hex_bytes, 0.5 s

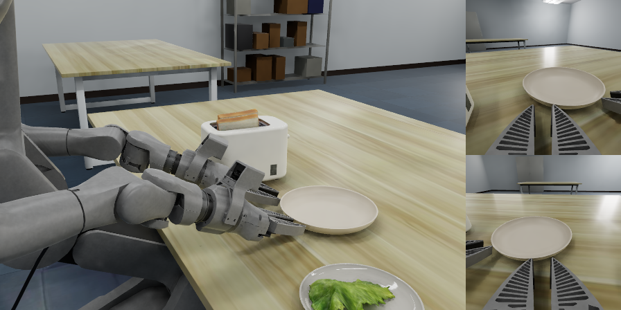R 126 455 813, 74 44 50, 56 0 -83, 30. L 96 458 957, 94 35 0, 0 1 -100, 29. Camera 483, 0 34 94, 100 0 0

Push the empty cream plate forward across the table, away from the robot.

81C81D82E7FA7FE805BDE8097EF83281E815808BDA
